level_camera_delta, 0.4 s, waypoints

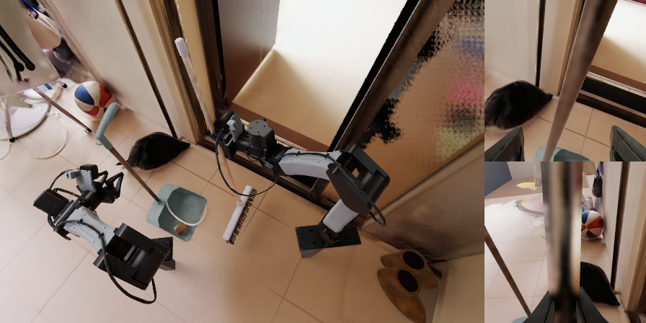R -104 710 480, -88 17 44, 46 12 88, 14. L -438 764 362, 23 34 91, 97 -18 -18, 58. Camera 1314, -2 88 47, 100 2 0

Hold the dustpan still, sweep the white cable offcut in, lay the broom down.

R500480410520440482486 L490474472512507517501
